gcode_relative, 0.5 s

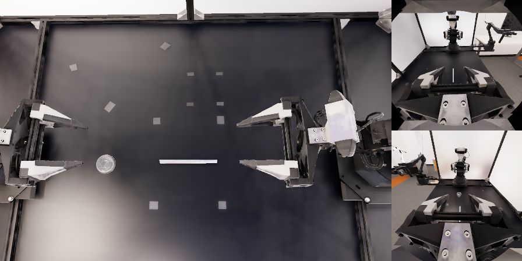R -8 -110 256, -3 99 -10, 100 3 1, 60. L -8 190 244, -3 -99 -17, -100 3 0, 60. Camera -135 -33 787, 27 2 -96, 0 -100 -2

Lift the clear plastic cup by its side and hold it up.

T1 G91 G1 X-3.9 Y53.5 Z-32.4 A-3.4 B0.0 C0.3 S60.2
T2 G91 G1 X-7.0 Y13.7 Z-54.8 A7.0 B-0.1 C-1.6 S60.2
